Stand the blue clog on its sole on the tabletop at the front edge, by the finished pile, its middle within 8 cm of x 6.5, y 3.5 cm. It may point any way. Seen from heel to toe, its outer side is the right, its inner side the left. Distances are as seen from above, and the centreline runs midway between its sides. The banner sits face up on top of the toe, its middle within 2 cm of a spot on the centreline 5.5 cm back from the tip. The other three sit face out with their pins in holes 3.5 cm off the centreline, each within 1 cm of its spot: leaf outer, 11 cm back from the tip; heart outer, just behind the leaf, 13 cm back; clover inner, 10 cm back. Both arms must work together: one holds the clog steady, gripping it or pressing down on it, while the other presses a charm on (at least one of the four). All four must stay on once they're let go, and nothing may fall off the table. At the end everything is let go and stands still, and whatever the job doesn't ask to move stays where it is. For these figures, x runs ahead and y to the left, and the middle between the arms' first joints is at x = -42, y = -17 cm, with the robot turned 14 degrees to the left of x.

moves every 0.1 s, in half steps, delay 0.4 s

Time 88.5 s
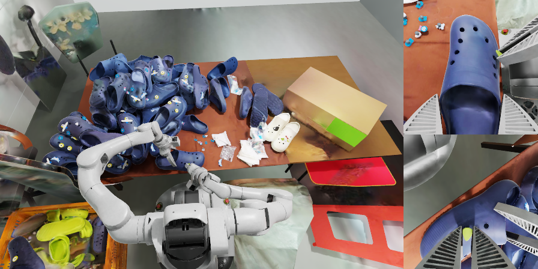C557 R477809392463571560422441521017e588757308 L457811405526597501506500400107e386692346

R500500503 L504502493
R499502504 L502502491
R499502504 L502502491
R499502504 L502502491
R499502504 L502502491
R500504503 L502502491
L502502491
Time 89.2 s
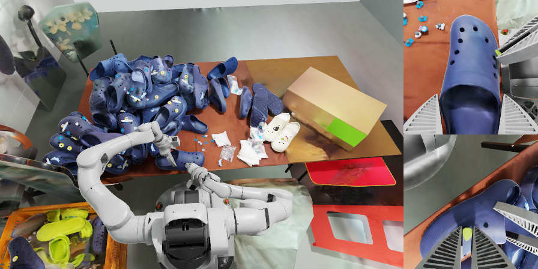C557 R477809392463571559422441521017e588757309 L457811405526597501506500400107e386692346

L502502491
L504502493
L504502493
L502502491
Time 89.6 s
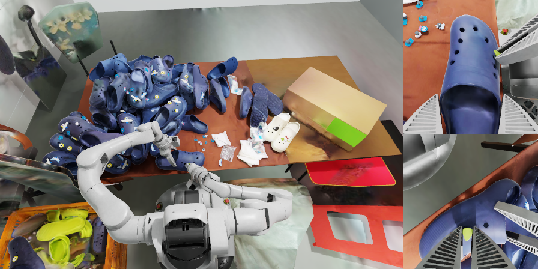C557 R477809393463571559422441521017e588757309 L457811405526597501506500400107e386692346

L502502491
L502502491
L502502491
R500500500 L502502491
R499502502 L502502491
L502502491
L504502493
R500500500 L504502493
L502502491
L502502491
L502502491
R501496496 L502502491
R502494494 L502502491
R502498491 L502502491
R502504491 L502502491
R502504491 L504502493
R501502493 L504502493
R500500494 L502502491
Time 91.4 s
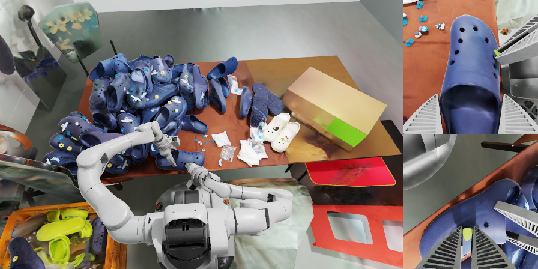C557 R477809392462571559422441521017e588756309 L457811405526597501506500400107e386692346

L502502491
L502502491
L502502491
L502502491
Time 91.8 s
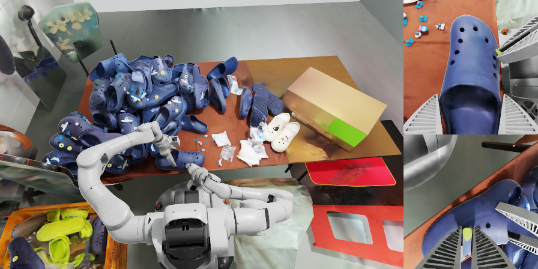C557 R478810392463571560422441521017e588757308 L457811405526597501506500400107e386692346

L502502491
L504502493
L504502493
L502502491
R497500503 L502502491
R495498506 L502502491
R495500506 L502502491
R498500506 L502502491
R499502504 L502502491
R499502504 L502502491
L504502493
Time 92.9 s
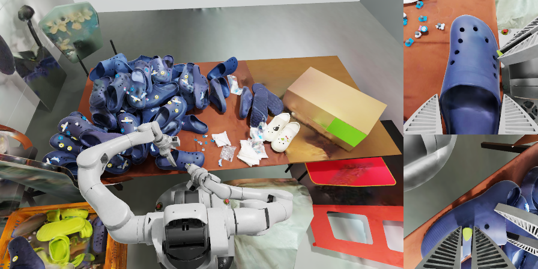C557 R477809391462571560422441521017e588757308 L457811405526597501506500400107e386692346

L504502493
L502502491
L502502491
L502502491
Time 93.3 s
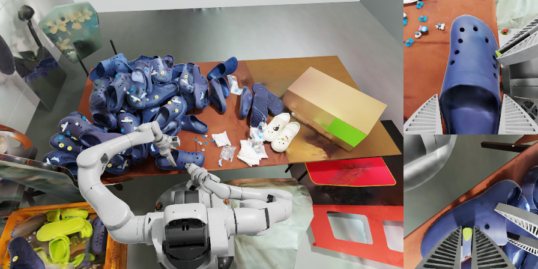C557 R477810392463571560422441521017e587757308 L457811405526597501506500400107e386692346

L502502491
L502502491
L502502491
L502502491
R499502502 L504502493
R499504504 L504502493
R499504504 L502502491
R499504504 L502502491
R502500501 L502502491
R504494495 L502502491
R505492494 L502502491
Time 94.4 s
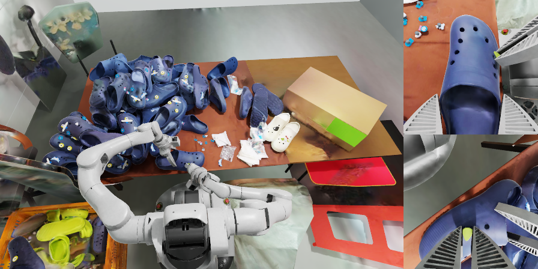C557 R477810393463571560422441521017e587757308 L457811405526597501506500400107e386692346

R503496497 L502502491
R502502504 L502502491
R502502504 L502502491
R500504503 L502502491
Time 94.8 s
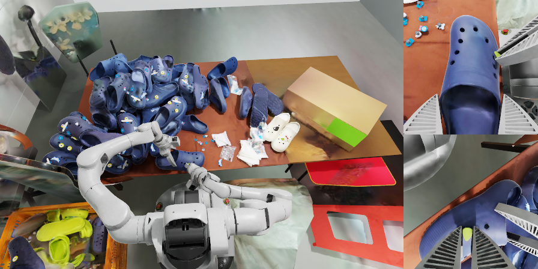C557 R477810392462571559422441521017e587757309 L457811405526597501506500400107e386692346

R499504504 L502502491
R498504506 L504502490
R500500500 L502502491
L502502491
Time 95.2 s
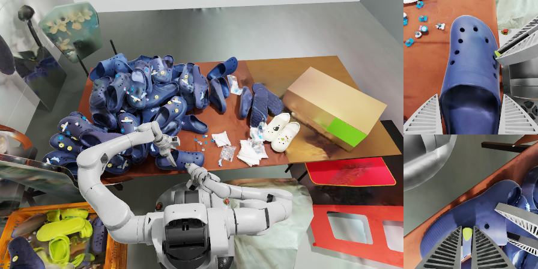C557 R477810392463571559422441521017e587757309 L457811405526597501506500400107e386692346

L504502490
R501496498 L504502490
R503496497 L504502490
R504496498 L504502490
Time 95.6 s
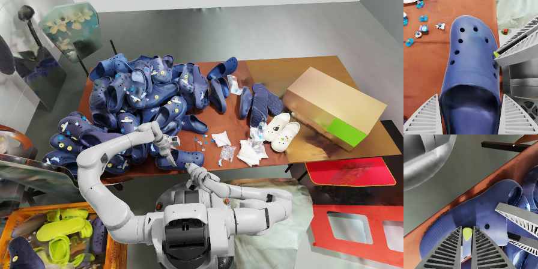C557 R477810393463571560422441521017e587757309 L457811405526597501506500400107e386692346

L504502490
L504502490
L504502490
L504502490
L504502490
L504502490
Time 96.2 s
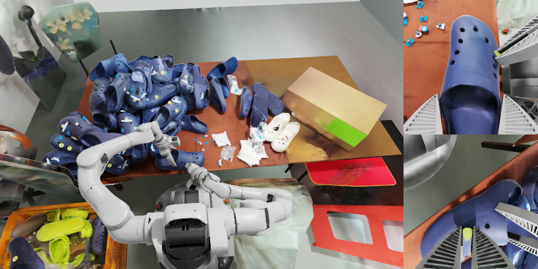C557 R477810393463571560422441521017e587757309 L457811405526597501506500400107e386692346

L504502490
L504502490
R499500502 L504502490
R499502502 L504502490
L504502490
R500504503 L504502490
R500504503 L504502490
R499504504 L504502490
R499504504 L504502490
R499504504 L504502490
R499504504 L504502490
R497502503 L504502490
R497502503 L504502490
R499504504 L504502490
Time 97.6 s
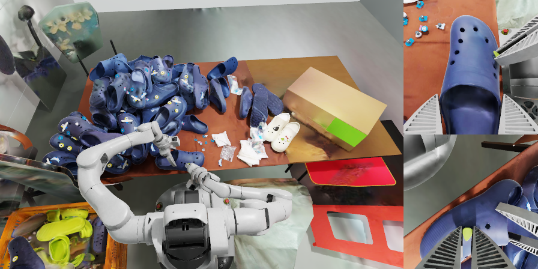C557 R477810393463571559422441521017e587757309 L457811405526597501506500400107e386692346

R499504504 L504502490
R496504505 L504502490
R500500500 L504502490
L504502490
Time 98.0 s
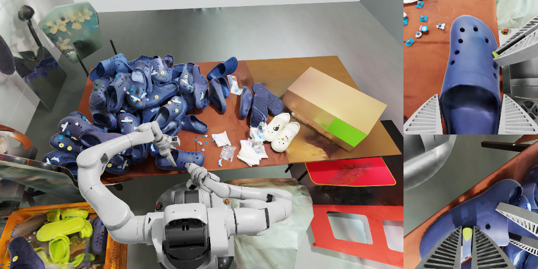C557 R477811393463571560422441521017e587757309 L457811405526597501506500400107e386692346

L505502491
L505502491
R499504504 L504502490
R499504504 L504502490
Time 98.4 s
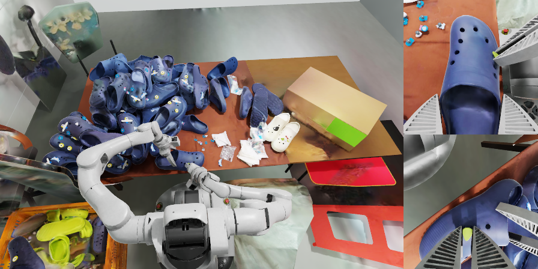C557 R477811393463571560422441521017e587757309 L457811405526597502506500400107e386692346

R499504504 L505502491
R497504503 L505502491
R499504502 L505502491
R499502502 L504502490
R497502503 L504502490
R499502502 L505502491
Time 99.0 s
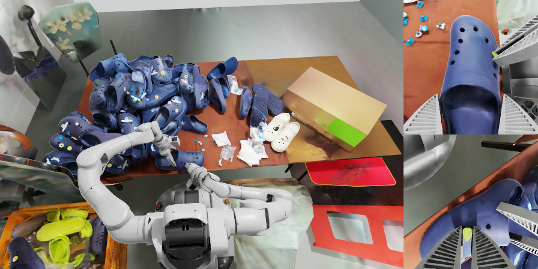C557 R477811394463571560422441521017e587757309 L457811405526597501506500400107e386692346

R499502502 L505502491
R499502502 L504502490
R499502502 L504502490
R499502502 L505502491
L505502491
L504502490
R499500502500500500514 L504502490
R499502502500500500509 L505502491
R499502502500500500507 L505502491
R504506501 L504502490
R504506501 L504502490
R503506500 L505502491
R513482485496502502500 L505502491497500500514
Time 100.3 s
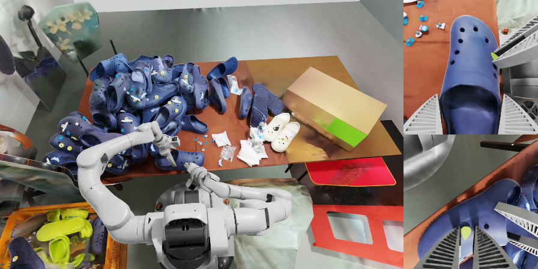C557 R476811394462571560422441521024e587757309 L457811405526597501506500400107e386692346

R524458470492506506500 L504502490497500500514
R522454472493506508500 L504502490497500500510
R520462483487510515492 L501500493
R522464493480514523492 L502500494
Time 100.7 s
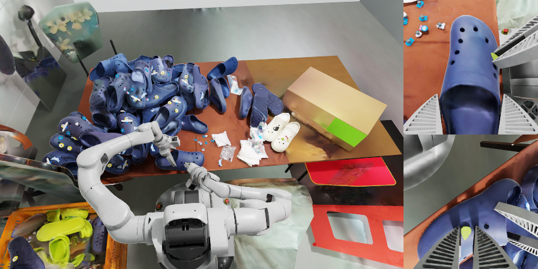C557 R477810392462572559423441522024e588756308 L457811405526597501506500400111e387692346

R521464503482514521487 L502470494
R520474502484514518492 L502440494
R516478503487512515500 L500426500
R516478503485512517500 L506424508501494498500
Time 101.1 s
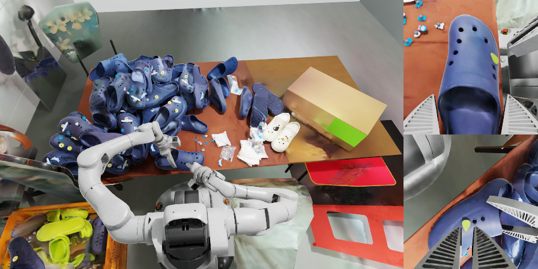C557 R480802389459573555430436531018e592753308 L458811405525597501506499400119e387692346

R516474506483514520500 L512422513501488498500
R514482505487510515500 L509440511501490498500
R517482505485512517500 L518466519503482500494
R517478505480514520500 L529482528504470498494
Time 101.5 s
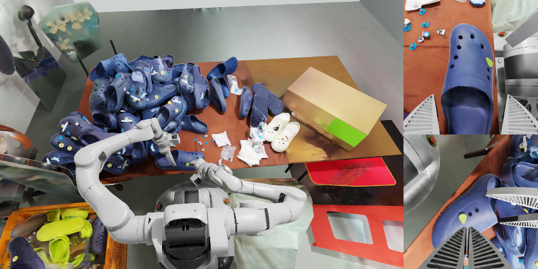C557 R483796389453573550443432547004e598746308 L458800404526597501507499400119e386687346

R522476506477516523500 L532496533504466498488
R522476506477518523500 L527510529501466498488
R524480506477518523500e517482475 L529514528501464498488
R522482506477516523500e509494468 L531518525501464498488
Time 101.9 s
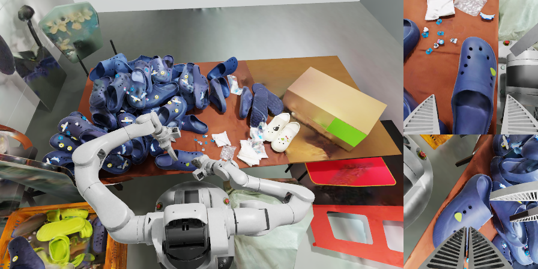C557 R485791389448572546456431558004e602741308 L461791408526596506518501402115e387685346

R518492495473516524500 L530522521500466497488e533500521
R517488496473516524500 L526508537504466498488
R520486499476516524500e490530462 L524498548508464499488
R518486500476516524500e480548459 L528502541506464500488
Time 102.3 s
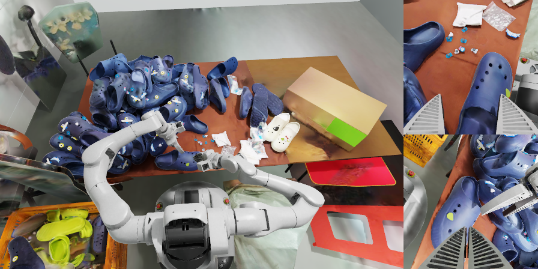C557 R489783392440568541478436573004e606736305 L468792416526595515545502411092e392691350

R515490492472516529500 L526510534504464498488
R515482498473518527500 L530512532503466497488e535504515
R518484497475518526500 L532512533503466497488e535488515
R520484499475518526500 L527496548507464498488
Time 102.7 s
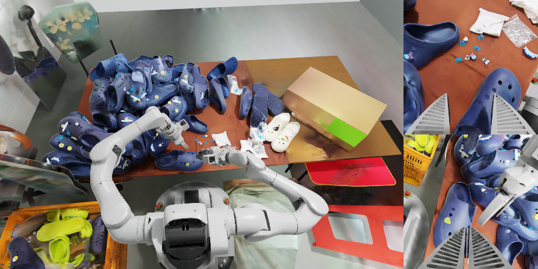C557 R493778392432564537497447584004e606738299 L474793423522594525566504425072e398693353

R521488497475518526500 L530494548508464497488
R522488496475518526500 L532502539505464497488
R524492494475518526500 L532512531504466498488e545488513
R525494493475518526500 L532514531504466498488e549484514
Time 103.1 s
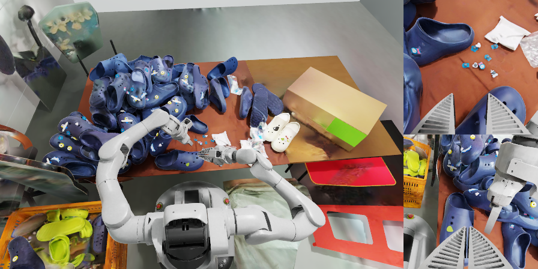C557 R496772392425556536515463592004e602745293 L479796429516594531582504443051e405695356

R526498488475516526500 L530498542508464497493
R528500487476516527500 L529506536507464495500
R529504485476518527500 L527524521504466495500
R527508481475518526500 L525524520504464498500e568470507
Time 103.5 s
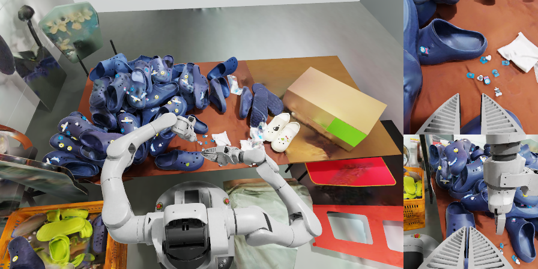C557 R500769391420549536531482593004e598751286 L485799436509593537594505465031e414696359

R528512480475518526500 L523516525507464498500e577468504
R530512478475518526500 L526510531508466497500
R527514478476516524500 L527518521507468495500
R523512483479514521500 L519526509505472497500
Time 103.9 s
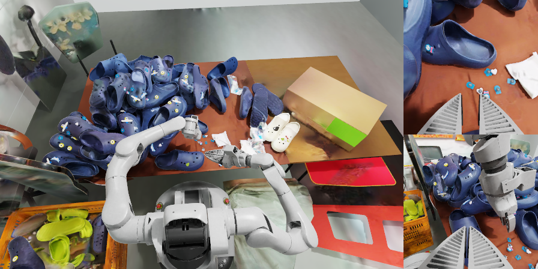C557 R505768388416539538543504590004e593755278 L489805440501592540599504490029e424695360

R520510486483512517500 L513520506504478498500
R512508492489508509500 L508506507503488500500
R511508494493506508500 L506506505503490500500
R512506495493506508500 L506510502501488498500e535494493
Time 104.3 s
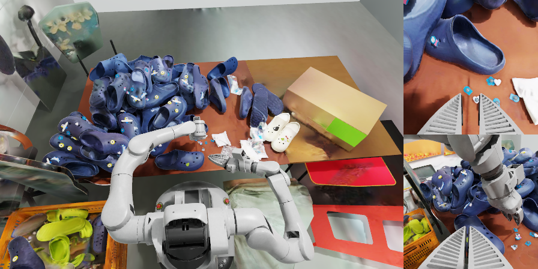C557 R510769384415532541550525583004e588758270 L492810444493590543599502512029e436694360

R512504495492506509500 L504512501501488498500e536494492
R510504495493504508500 L515500510504492498500
R510506495493504508500 L513500509503492497500
R510504495492506506500 L510508504500492497500
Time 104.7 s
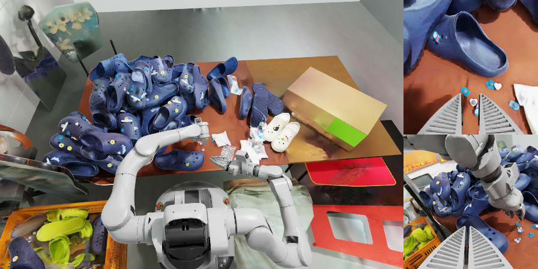C557 R512770383415529544552533579004e585759266 L492814444489590543598502521029e443695359

R510504495492506506500 L507512501501492498500
R505504497496504505500 L507508498501494498500
R504504498 L504504495
R503502500
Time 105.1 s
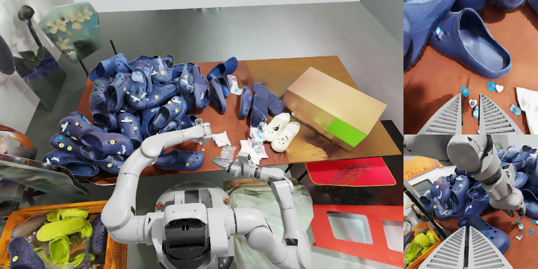C557 R514770382415526545552539576004e584760264 L493814446487589544596501527029e448695358

hold
R503502503
R503502503
hold
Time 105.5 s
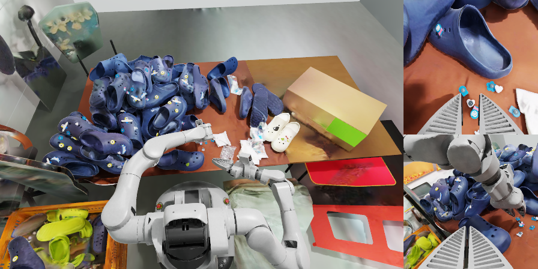C557 R514771381415526546552541575004e583760262 L494815445487589544596500529029e450697357

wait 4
L500504500500500500494
L500508500500500500494
L499512502500500500488
L499508504500500500490
L499510504500500500494
L502510504
L503512503
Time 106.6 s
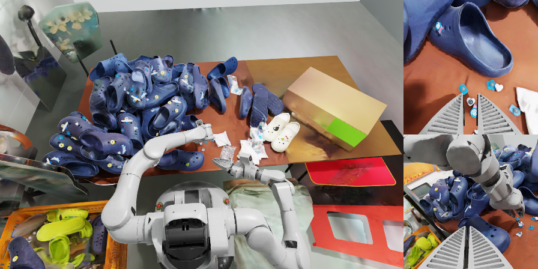C557 R515771381415525546552541574004e583760262 L494816445486589544595500530018e450697357

L503510503
L502510504
L503510505
L503512505
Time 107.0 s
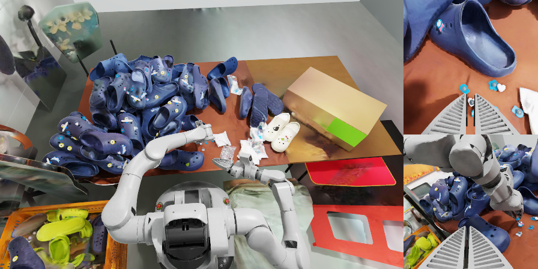C557 R515771381415526546553541574004e583760262 L494818445485589543595501531012e452699357

L503510505
L500508506
L500510506
L502512507
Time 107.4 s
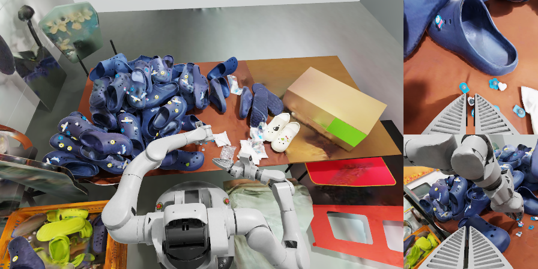C557 R515771381415526546553541574004e583760262 L494820445486589543595500531012e452700356

L502508507
L503506505
L500504506
L500506506
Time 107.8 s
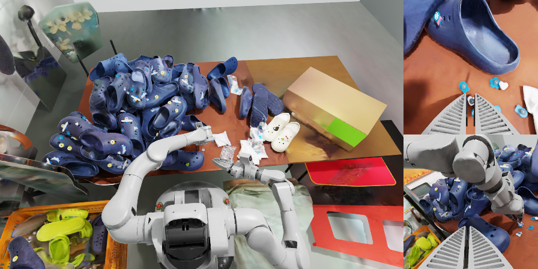C557 R515771381415526546553541574004e583760262 L494822445486589543595500531012e453701356

L502506504
L502504504
L502500507
L502500507
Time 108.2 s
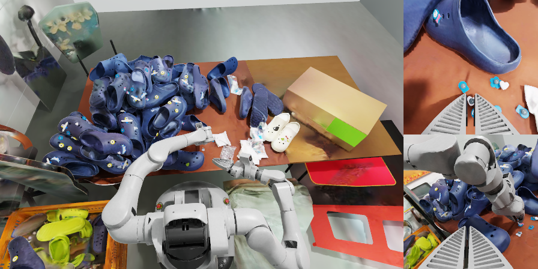C557 R515771381415526546553541574004e583760262 L494823445486589543595500531012e454702356

L502500507
L502500507
L502500507
L502500507
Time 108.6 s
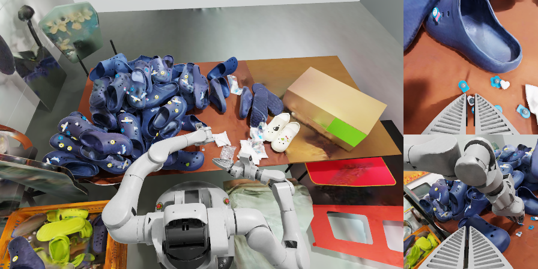C557 R515771381415526546553541574004e583760262 L494824444486589543595500531012e454702356

L500500506
L500500506
L502500507
L501498508
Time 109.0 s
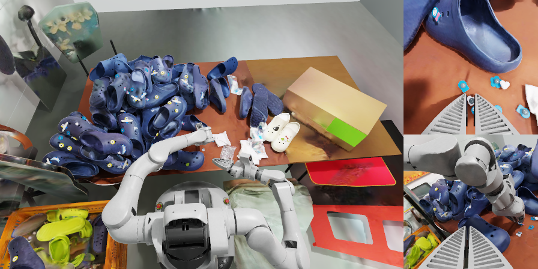C557 R515771381415526546553541574004e583760262 L494824444486589543595500531012e454702355

L502498507
L502498507
L502498507
L500500506
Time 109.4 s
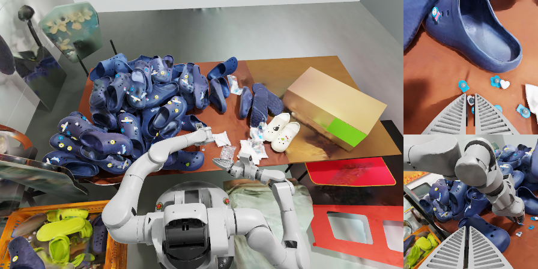C557 R515771381415526546553541574004e583760262 L494824444486589543595500531012e454703355

L500500506
L502498507
L501498508
L501498508
L501498508
L502498507
L502498504
L502500504
L502500504
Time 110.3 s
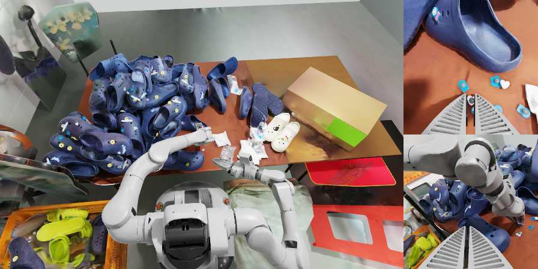C557 R515771381415526546553541574004e583760262 L494824445486589543595500531012e454703355

L500500503
L500500503
L499498504
L499498507
L500498506501502498495
L500498506501502498495
L499498504502502501495
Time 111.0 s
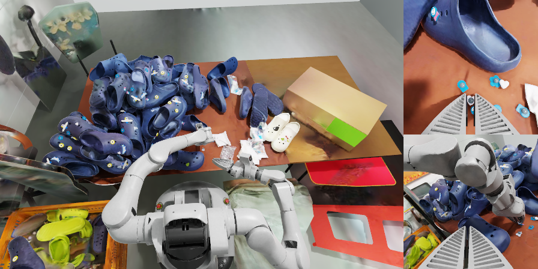C557 R515771381415526546553541574004e583760262 L494824444486589543595500530012e454703355

L499496504502500501495
L498496506
L496498505
L496498505502500501507
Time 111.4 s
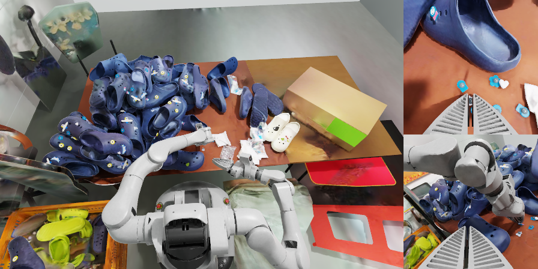C557 R515771381415526546553541574004e583760262 L494824445487589543595500530005e454702356

L497498503
L497498503
L497498503
L497498503
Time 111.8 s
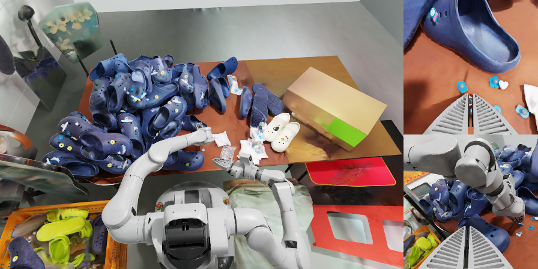C557 R515771381415526546553541574004e583760262 L495824445486589543595500530005e454702356

L497498503
L496498505
L495498503
L496500502
L496500502
L495500503
L495500503
L496500502
L496500502
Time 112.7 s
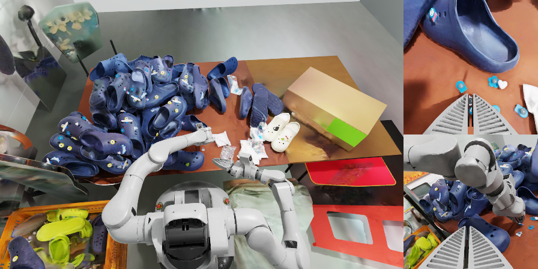C557 R515771381415526546553541574004e583760262 L495824445486589544595500530005e454703355

L497500503
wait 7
R499498502497498503500 L498470499
R497496503493494505500 L498440499500500497500
R495494503492494506500 L499420504
R495494506493494508500 L496418499501500487500
R493494505493492508500 L498418487501502477500
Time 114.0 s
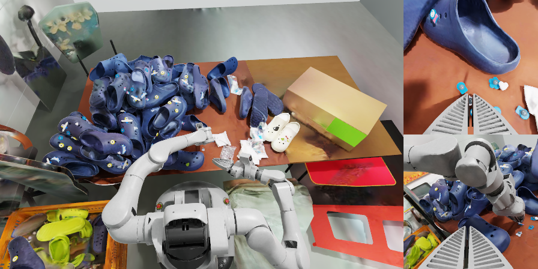C557 R515771381415526546552542574004e583760263 L494823445486589544596501529005e453702356

R495494506495494506500 L492430491504500477500
R495492506492494506500 L495434490504500471500
R493492505489492509500 L500432482502504464500
R496492507489490509500 L493430481503504460500
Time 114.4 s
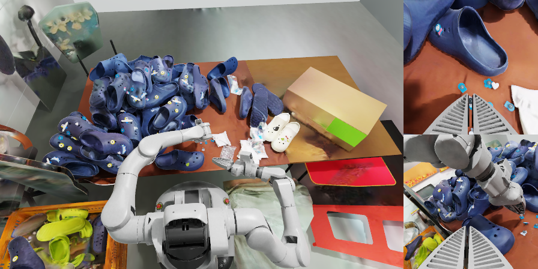C557 R514771382412524540547548574004e585760268 L495809442494590544596493528005e440692359

R495490509491490511500 L492434479505502461500
R495490509491492511500 L493436478505502461500
R495490509489492509500 L496434480505502461500
R495490509489492509500 L493434481503502460500
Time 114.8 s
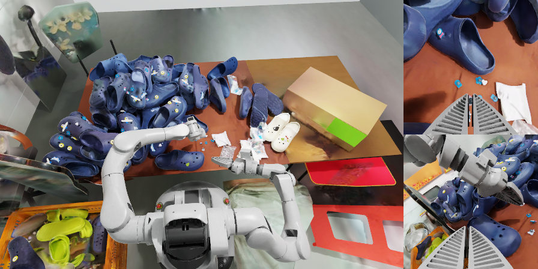C557 R513770383409522535541554573004e586760274 L495798439511589545594475525005e420685359

R496490510492492509500 L496438475502504462500
R498490509491492511500 L494448468502504462500
R495488509491492511500e518484537 L495450463502504462500e414538435
R495488509489492509500e521482537 L492456458502502462500e419544432
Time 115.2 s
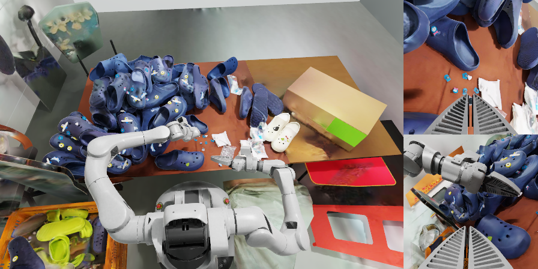C557 R512769384405517528532563571004e588760282 L495784434538580547583448521005e395684350

R498492511491492508500 L490474451500502463500
R498488511492492509500 L491476447502504462500
R496486510492492509500 L492470448503504463500
R495486512491492511500e513484540 L489480443503504463500
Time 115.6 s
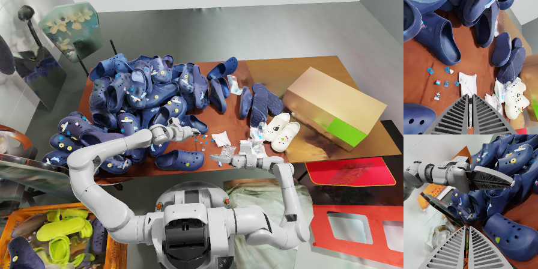C557 R511768385403512521524570567004e590759289 L495773427559566547567428517005e379688339

R494488510491492511500e513480540 L490484438502504462500
R497488516491492508500 L489488437500504463500
R495486514492492509500 L490488438500504463500
R490484515492492509500 L492488442502504464500e485534460
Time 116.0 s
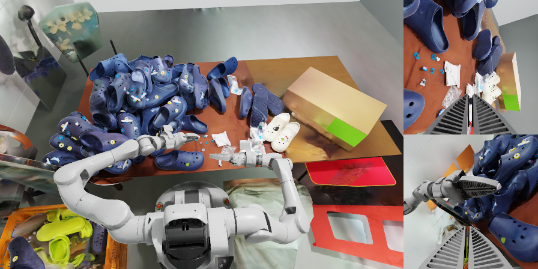C557 R509767386401506514514576563004e591757296 L494768417575547546547413513005e369694327

R487488512495494506500e503488532 L491492452501502472500e490532469
R488490511496496505500e507486525 L492500458499502477500
R499492510 L496498478499502486500
R493492508 L496496483501500487500
